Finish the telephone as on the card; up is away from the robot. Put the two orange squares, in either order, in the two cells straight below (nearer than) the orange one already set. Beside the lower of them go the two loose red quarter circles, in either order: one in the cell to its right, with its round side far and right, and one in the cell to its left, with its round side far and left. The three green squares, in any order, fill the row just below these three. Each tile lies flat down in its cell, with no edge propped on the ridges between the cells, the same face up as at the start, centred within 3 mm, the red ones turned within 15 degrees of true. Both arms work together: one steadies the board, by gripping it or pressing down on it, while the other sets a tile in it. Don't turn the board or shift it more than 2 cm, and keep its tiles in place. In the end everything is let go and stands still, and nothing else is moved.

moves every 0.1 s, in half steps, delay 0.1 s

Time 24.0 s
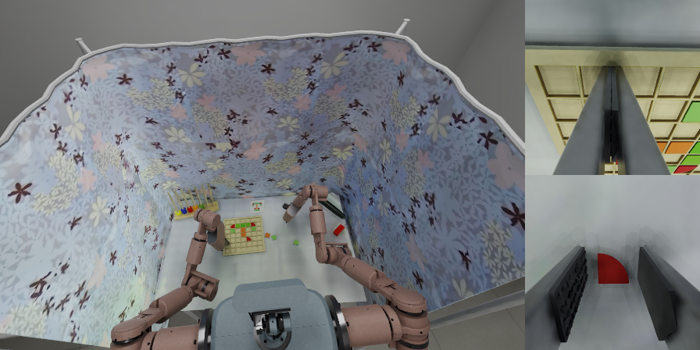C550 R531804422480597515561500580035e562743343 L447805385521598503491499600000e422760323

R500514500e533510509
R506510503
R504504502
hold
hold
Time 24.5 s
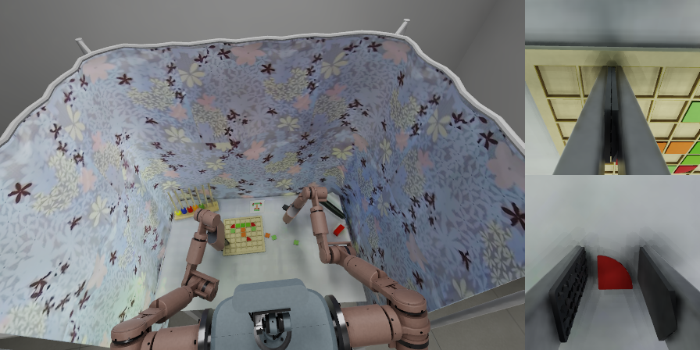C550 R531806422480597515561500579035e565745344 L447805385521598503491499600000e422760323

hold
R500500500500500500477 L500500500
R500500500500500500477
R500500500500500500490
R500500498500500500491
R500500498500500500491 L500502498
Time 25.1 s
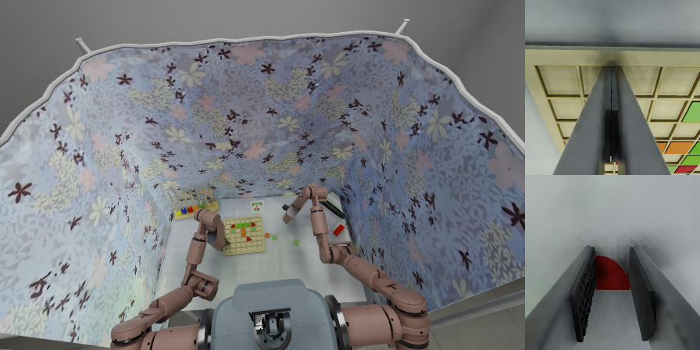C550 R531806422480597515561500579022e565745344 L447805385521598503491499600000e422760323

R500500500500500500491
R494486499
R490472497500496500490 L500504500
R473474490502490502490
R453478482505486506490e506510495
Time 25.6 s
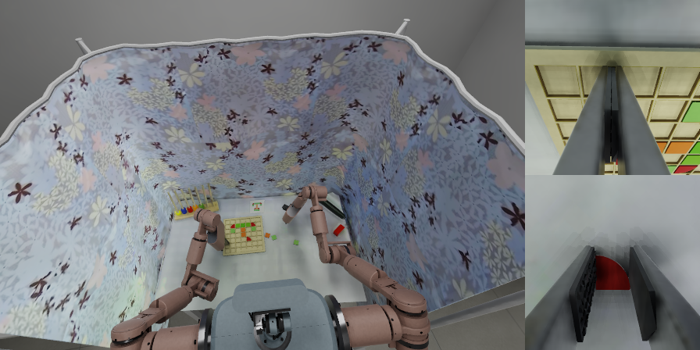C550 R529803421480597515559500581022e564745343 L447805385521598503491499600000e422760323

R432482472507482509490e505518488
R423486467507476509490
R407486462509472511490
R395484457509472513490 L500502500
R388486454507470515490e493506489 L500500498
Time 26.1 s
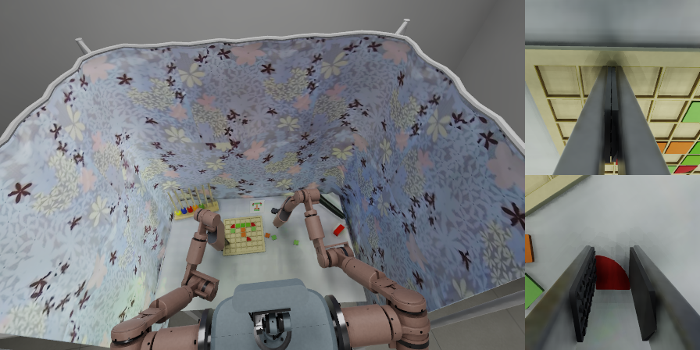C550 R508799412468593516540498592022e562747340 L447805385521598503491499600000e422760323

R384488452507466517490e498500496
R390490454507466515490
R387490456507468517490
R390492454505468516490 L500502500
R397494457503472516490e489478509
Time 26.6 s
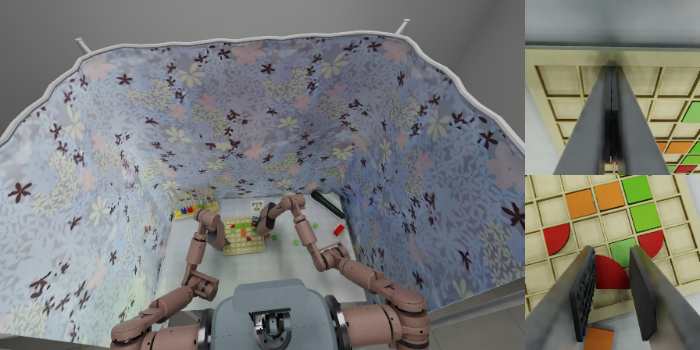C550 R479797400451587509511497599022e557745338 L447805385521598503491499600000e422760323

R409498462503474514490e495474516
R422502469503476510490
R440506477501484508490
R452506480499488508490 L500504500
R473512490500492504490e503482512
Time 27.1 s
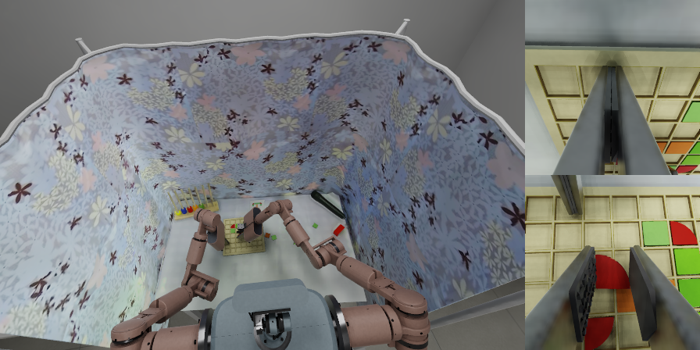C550 R461799392442581500493495600022e554740339 L447805385521598503491499600000e422760323

R488516495e511490515
R502512498 L500502500
R508508495
R505502494 L500502498
L500500498
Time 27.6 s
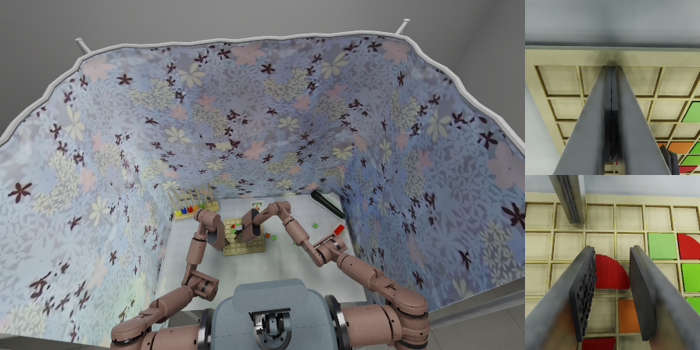C550 R460800392441581500492494599022e555740340 L447805385521598503491499600000e422760323

hold
hold
R503502494500496502490 L500502500
R503506488500494502490
R503510492
R500510498
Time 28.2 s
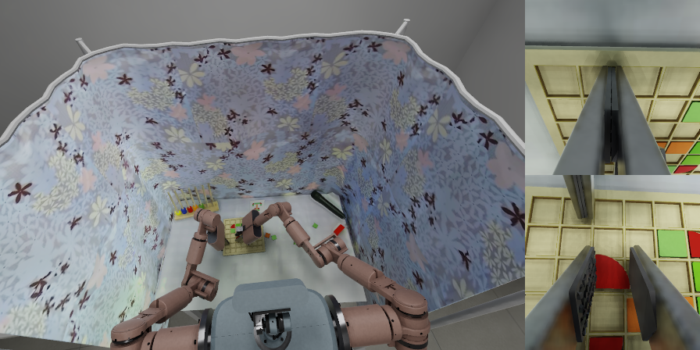C550 R460801391440580498489494599022e556741340 L447805385521598503491499600000e422760323

R500508500e513496511 L500504498
R500508500e515496511
R508508499
R508504495
R506502497
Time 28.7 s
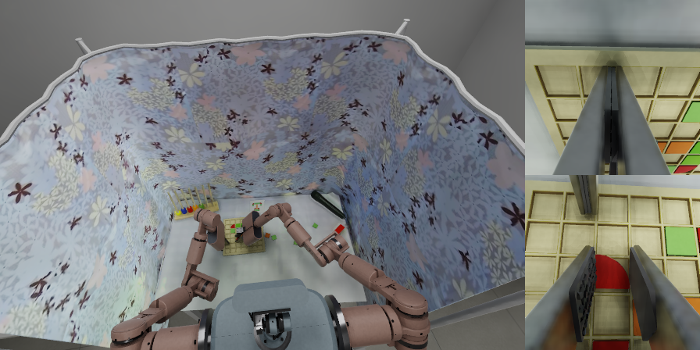C550 R461803390440580498489494599022e558741341 L447805385521598503491499600000e422760323

hold
L500502500
hold
R500500500500500500514
R500498500502500500513
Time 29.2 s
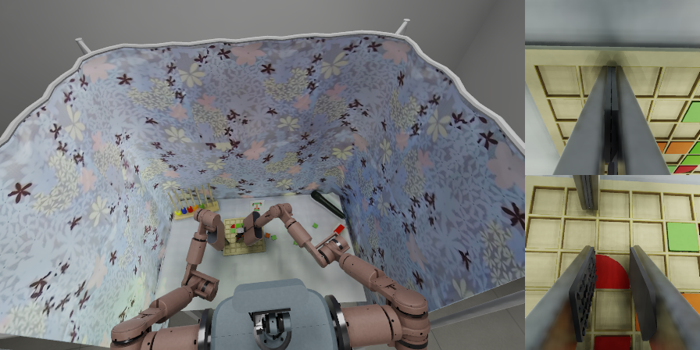C550 R461803390440580498489494599028e559742341 L447805385521598503491499600000e422760323

R500490500500500500506
R500484498
R500472500
R500464502e513484517 L500502498
R498478502e513488515 L500500500
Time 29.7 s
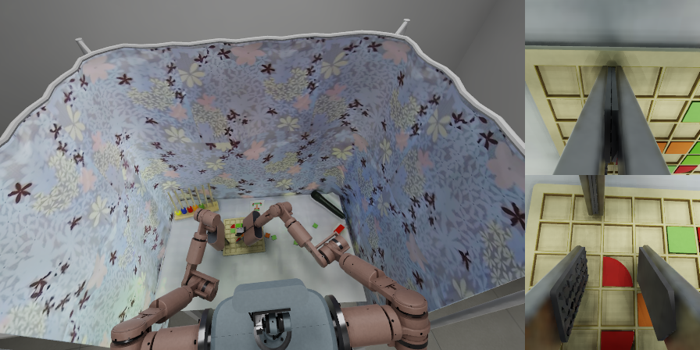C550 R461798389440580497489496599034e559742341 L447805385521598503491499600000e422760323

R502492504
hold
hold
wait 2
R502500498502498498500e498502498
R512496497504498496500e499508494 L500502498
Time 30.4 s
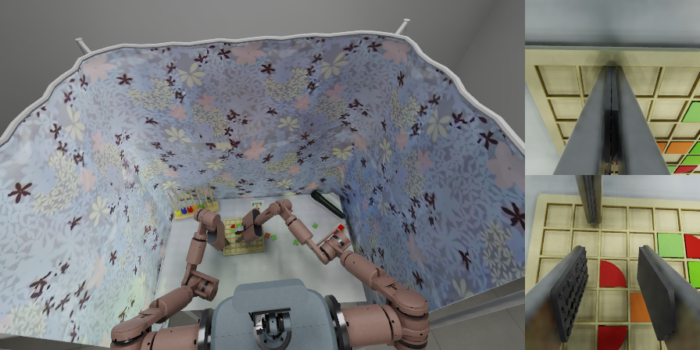C550 R461797390441580498489494599034e560741342 L447805385521598503491499600000e422760323

R528492498505498494500e501518488
R546492502505498490500e499524484
R567496510505500486500e500530478 L500502500
R591498516506506482500e500536474
R617502520504514480500e503542468
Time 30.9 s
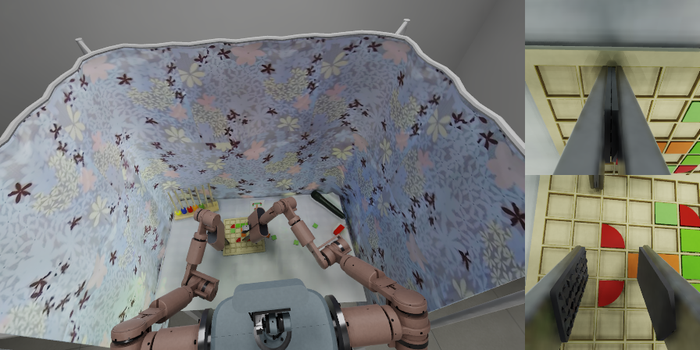C550 R476795391449586502488490599034e561747338 L447805385521598503491499600000e422760323

R639510518502520478500e505544466
R658516512498528476500e505542464
R667520500492532475500e503538464 L500504498
R664522484488534475500e503534468
R649520471488536479500e505530470
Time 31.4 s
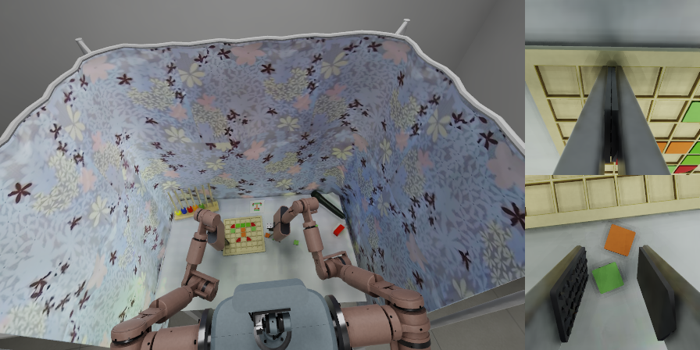C550 R511798394468594509507493600034e561755331 L447805385521598503491499600000e422760323

R628518465487532483500e504526472
R597516466489526487500e502518480
R556508477493516493500e501510488
R523504490496506498500e500504496 L500502500
R506502499
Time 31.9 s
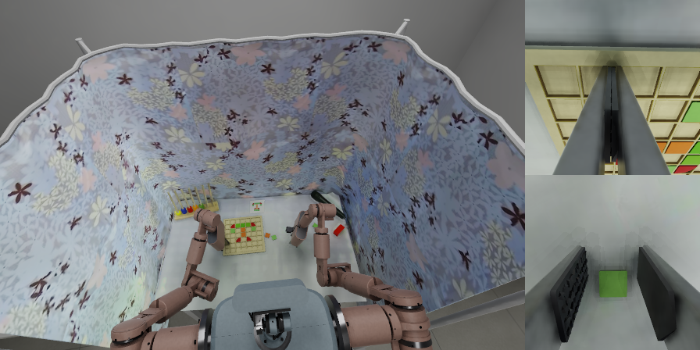C550 R535801387481598506528500596034e562760326 L447805385521598503491499600000e422760323

hold
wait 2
R504512500
R506524501 L500500500
R504524500e534516501
R502520498e541516508
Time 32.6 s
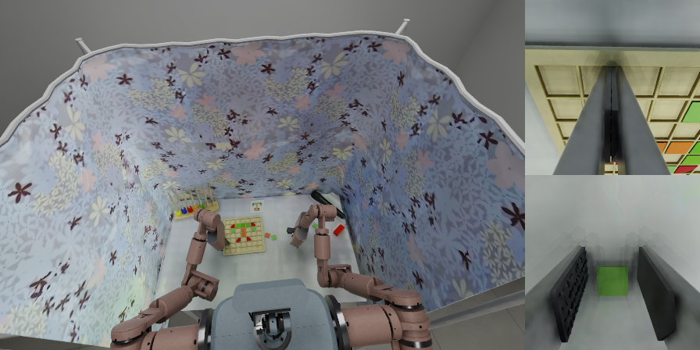C550 R536805387481598505529501596034e563762326 L447805385521598503491499600000e422760323

R506514501
R504508500
hold
Re516502505 L500502498
Re516502505
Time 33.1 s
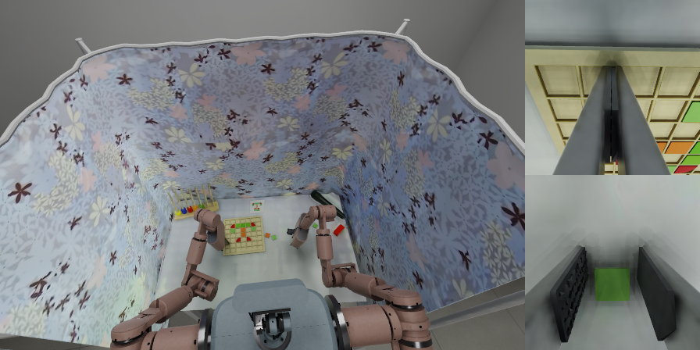C550 R536806387481598505529500596034e568763326 L447805385521598503491499600000e422760323

hold
hold
L500504500
R500500500500502500478
R500500500500502500478
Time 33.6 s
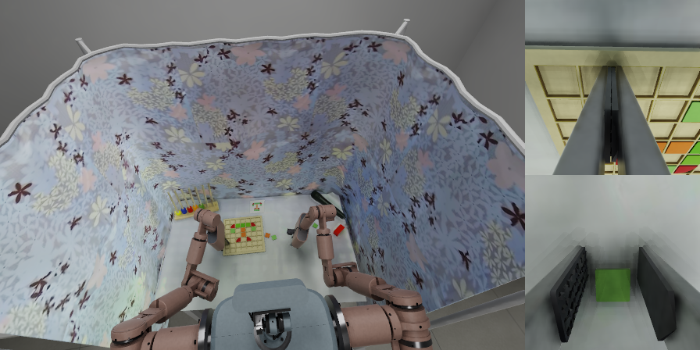C550 R537806387481598506528500596023e569764327 L447805385521598503491499600000e422760323

R500500500500500500490
R500500500500500500490
R500500500500500500490 L500502500
R494486499 L500500500
R488472501500498500490
R468472499502494502490
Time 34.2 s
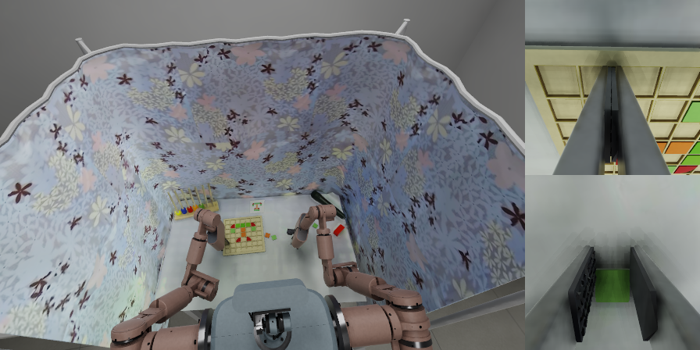C550 R536805387481598505528500596022e569763327 L447805385521598503491499600000e422760323

R448476499503492506490e503490514
R426480498505488508490e501488514
R418482501505484508490
R400484497505482508490
R390484496505482510490
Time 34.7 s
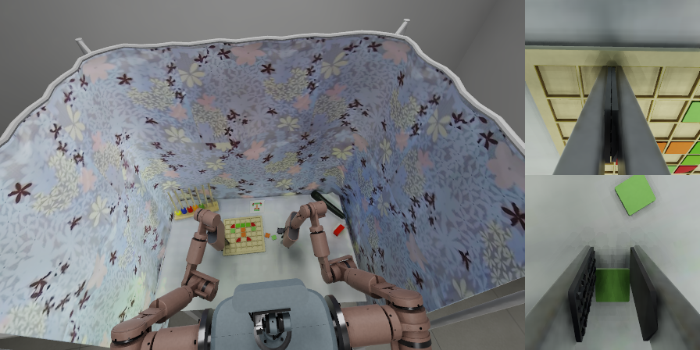C550 R517800386474596506518499598023e566759330 L447805385521598503491499600000e422760323

R384486496505480512490e479474512
R382486496505480512490e486472519
R388488496505480512490 L500502498
R394492497505482510490
R402498498503484510490
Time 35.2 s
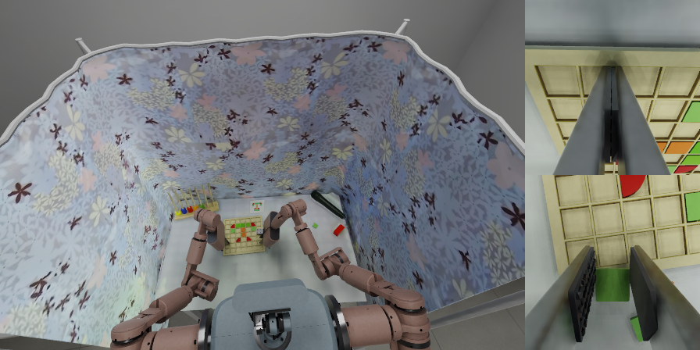C550 R489798385463593505501495600023e559752332 L447805385521598503491499600000e422760323

R410500496501484510490e488464523
R430504496501488508490e502472526 L500504500
R452508502504492504490
R472514502
R486518499e513496513
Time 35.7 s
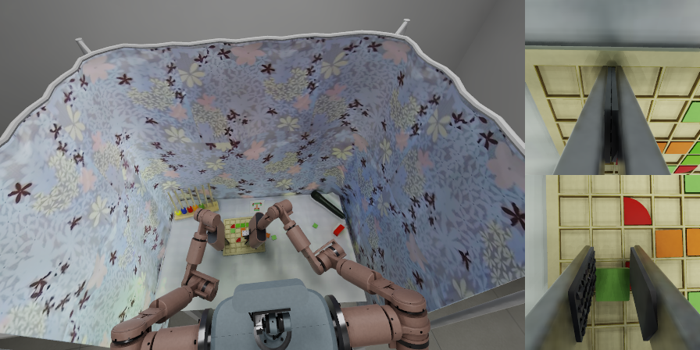C550 R472800385457590503492493599023e556746335 L447805385521598503491499600000e422760323

R500514496e525502516
R510508497
R506504497 L500502498
hold
L500502500
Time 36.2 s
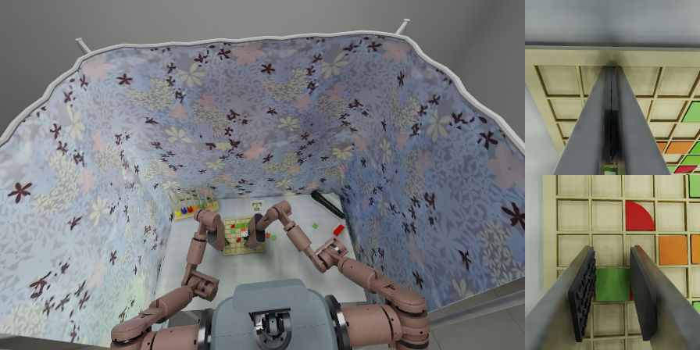C550 R472801385457590504492492599022e558746337 L447805385521598503491499600000e422760323

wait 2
R500504500498498502490
R502508502
R502510502
R500510500e517496514 L500500498
R502506496e523498516
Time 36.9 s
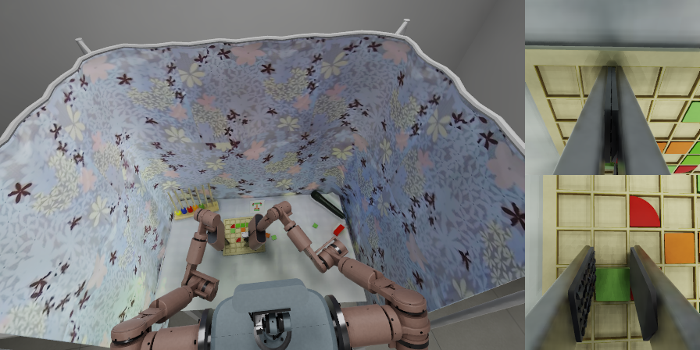C550 R472803384456590502491494599023e559746337 L447805385521598503491499600000e422760323

R510506495
R508504497 L500502500
R504502498
hold
hold
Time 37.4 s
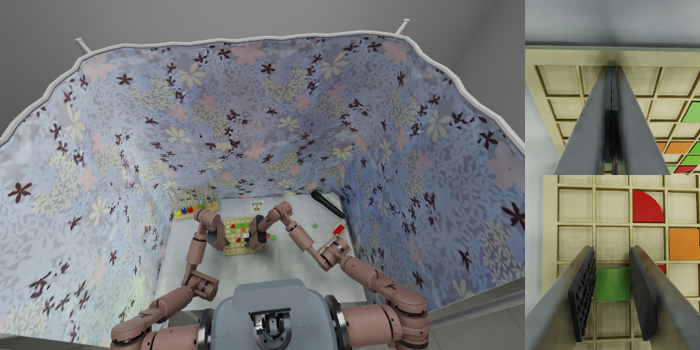C550 R474803384457590502491493599023e562747338 L447805385521598503491499600000e422760323

L500504500
R500498500500500500514
R500496500500500500513
R500490500500500500506
R500484500e509486517 L500502498
R500474500e510480521
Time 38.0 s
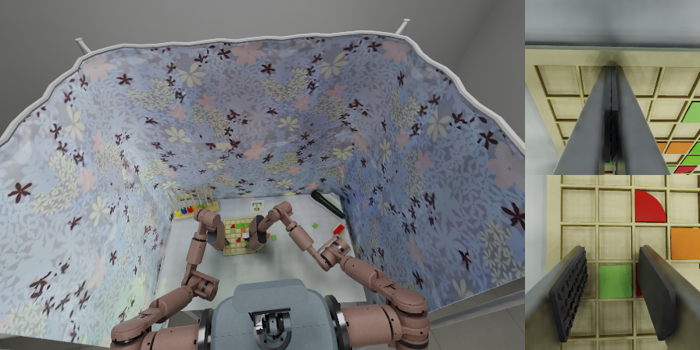C550 R474802383457590501492494599035e562746339 L447805385521598503491499600000e422760323

R502466504
R500478502
R498492502
hold
hold
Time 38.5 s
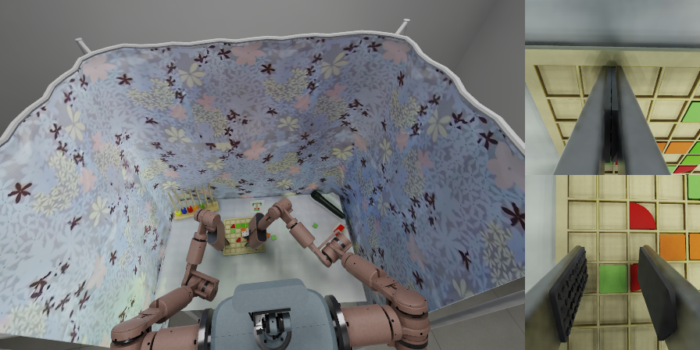C550 R474798384457590502491494599035e563744341 L447805385521598503491499600000e422760323

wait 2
R503496506e500498500
R510488521504502500500e498500500
R518476542508506501500e496500498
R533468563508510501500e494500497 L500502500
R551466581508514501500e494500497
R574466593510520499500e496502498
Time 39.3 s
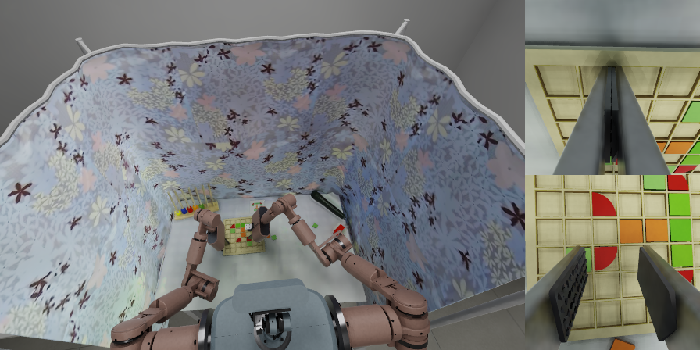C550 R479792394457590509496488599035e562744342 L447805385521598503491499600000e422760323

R598470597508524497500e496504498
R622478595505528494500e496504500
R645492585501532494500e498504500
R663506570495534492500e500504500
R675522547491536489500e500504502
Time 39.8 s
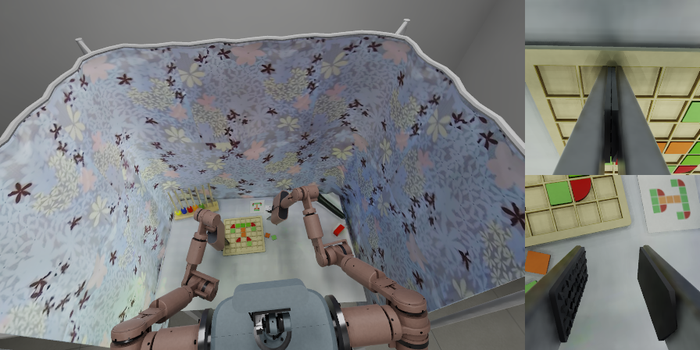C550 R514787419466591523520483596035e561744341 L447805385521598503491499600000e422760323

R677532521487536489500e502506500
R671540497481536490500e502506500
R657544477479534492500e504504502
R633542465480528494500e504506500
R608538459482522494500e504506500 L500500498
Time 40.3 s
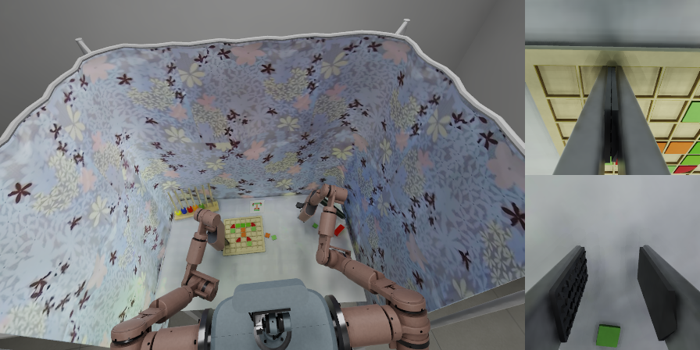C550 R556797418481597517547494588035e562745342 L447805385521598503491499600000e422760323

R578530463484518497500e502504500
R544518476490512499500e502502500
R517508489e500502498 L500502500
R502502496
hold
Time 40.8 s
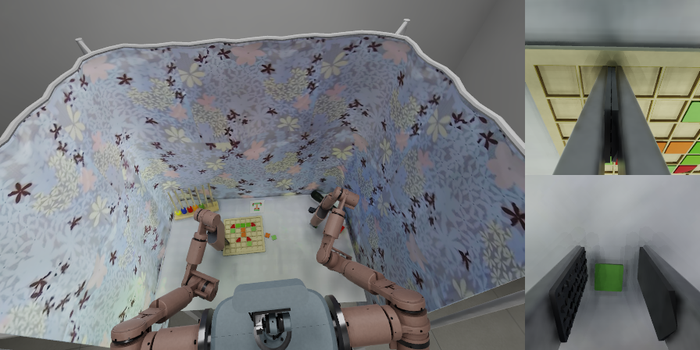C550 R566801413483598511554500584035e562747342 L447805385521598503491499600000e422760323

hold
L500502500
hold
R500508498500508500500
R500514496500516500500
R498520496500510500500e519528488
R498522498e533532491 L500504498
R506520499
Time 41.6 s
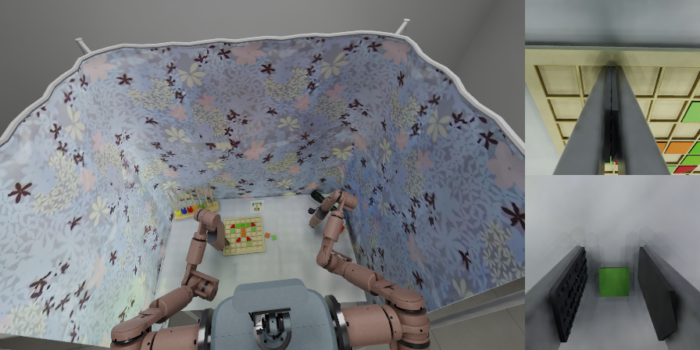C550 R566804413484598512560500580035e563749340 L447805385521598503491499600000e422760323

R504514500
R500508500
R500506500e530518499 L500502500
Re530516501
R506502501
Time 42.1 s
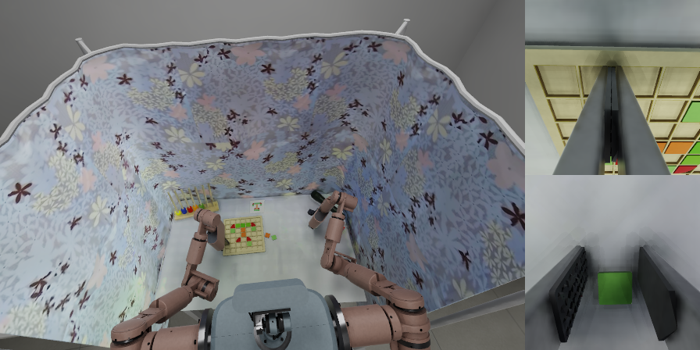C550 R566806413484598512560500580035e567752339 L447805385521598503491499600000e422760323

hold
hold
hold
R500500500500500500477 L500500498
R500500500500500500477
R500500500500500500490
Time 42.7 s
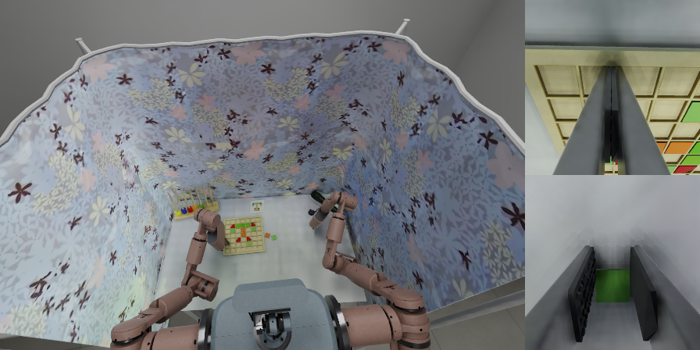C550 R566806413484598512560500580022e569753340 L447805385521598503491499600000e422760323

R500500500500500500490
R500500500500500500490 L500502500
R496488498
R492476497 L500504500
R472476494502494500490
R455482490504490502490e505508492
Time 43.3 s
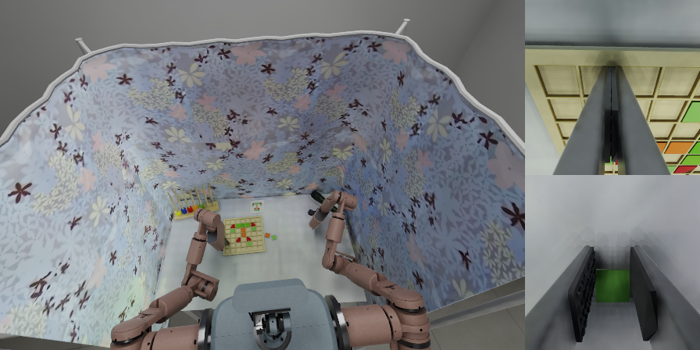C550 R564804412484598512559500581023e568753339 L447805385521598503491499600000e422760323

R431486482504486504490e501514486 L500502498
R424488477504482502490
R404488474506480505490
R392488471505478506490
R381490466505476506490e484506481
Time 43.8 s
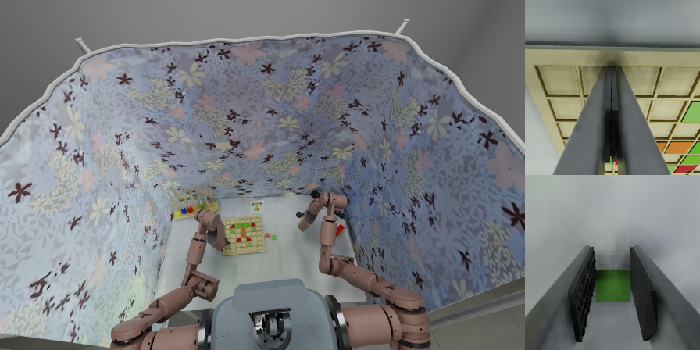C550 R543800406478597513546498589023e563754335 L447805385521598503491499600000e422760323

R375490465505474506490e491506485
R373492463505472506490
R369492463505472506490
R363492462503472508490
R365492462503472508490e480484498
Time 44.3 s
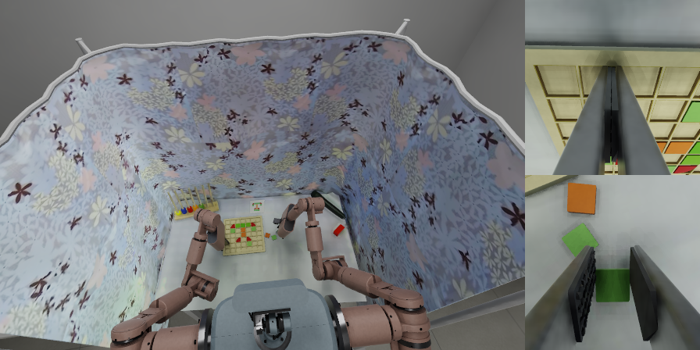C550 R510798397470595511524497597023e556752330 L447805385521598503491499600000e422760323

R371492463503474508490e490484505
R379494465505474508490
R388498470503476508490
R390500468501478508490
R408502476503480506490
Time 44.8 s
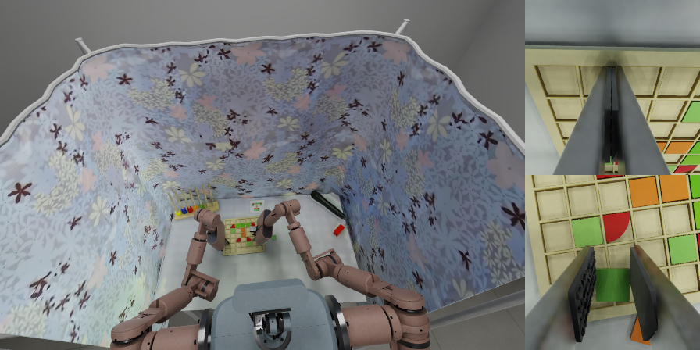C550 R479798388460592505502495600023e551747331 L447805385521598503491499600000e422760323

R422504479504482504490
R443506485502488504490
R459508490502490502490
R476514494e508482519
R490514499 L500502500
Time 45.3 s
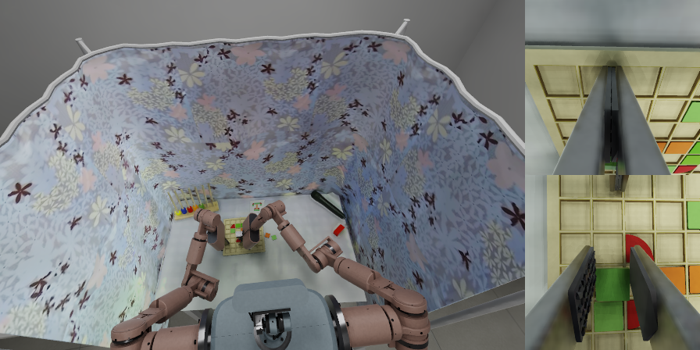C550 R464800384457590502492494599023e551741336 L447805385521598503491499600000e422760323

R504512498
R506508495
R504504496e517504510
Re513498511
hold
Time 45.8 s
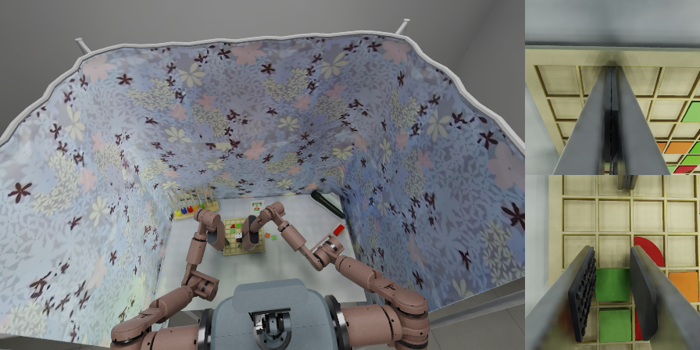C550 R465802383458591502491493599023e553741337 L447805385521598503491499600000e422760323

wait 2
L500500498
R500500504
R501500508
R499500506
L500502500
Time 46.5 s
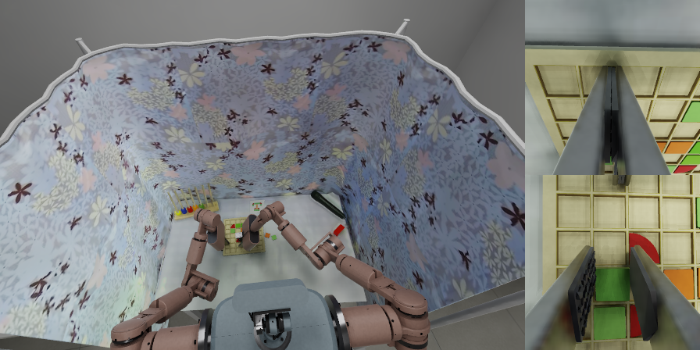C550 R465802384458591503492493599023e554741338 L447805385521598503491499600000e422760323

R500504500e515494515
R500508500e519494518
R508510497
R511512487 L500504498
R507508491
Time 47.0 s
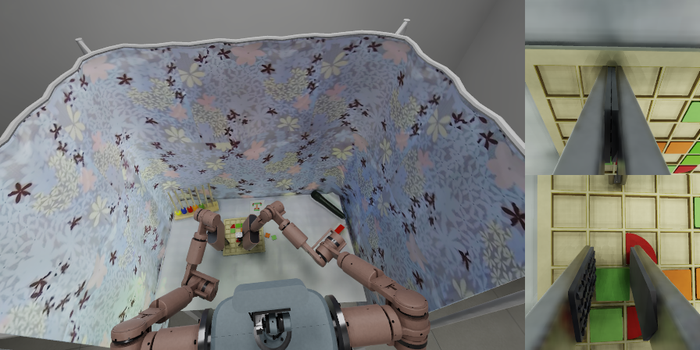C550 R466802384457590504492492599023e556740340 L447805385521598503491499600000e422760323

R504506496
hold
hold
R500498500500500500514
R500496500500500500513
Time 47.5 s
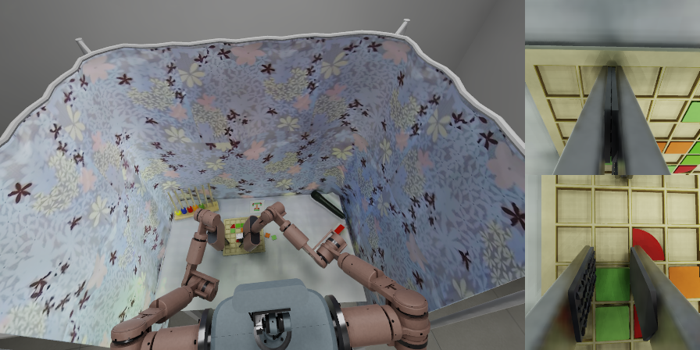C550 R466803383457590503492492599029e558741340 L447805385521598503491499600000e422760323

R500490498500500500506 L500502500
R500484498
R500474500e511484517
R500468500e512478521
R502478504
